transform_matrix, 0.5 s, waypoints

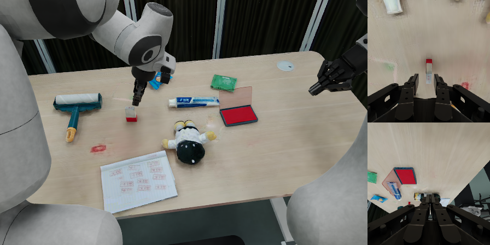R 460 -398 192, -10 70 -71, -99 -14 0, 2. L 555 159 109, 4 31 -95, -100 9 -1, 29. Camera -138 40 740, 67 -4 -74, -7 -100 -1
right matrix: 0.098 -0.990 -0.100 0.460 -0.699 -0.140 0.701 -0.398 -0.708 0.002 -0.706 0.192; gripper: 0.002
left matrix: -0.080 -0.996 0.037 0.555 -0.946 0.088 0.312 0.159 -0.314 -0.010 -0.949 0.109; gripper: 0.029

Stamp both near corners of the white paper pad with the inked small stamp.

right matrix: 0.098 -0.990 -0.100 0.460 -0.698 -0.140 0.702 -0.398 -0.709 0.001 -0.705 0.192; gripper: 0.000
left matrix: -0.105 -0.994 0.033 0.553 -0.947 0.110 0.302 0.192 -0.304 0.000 -0.953 0.105; gripper: 0.053
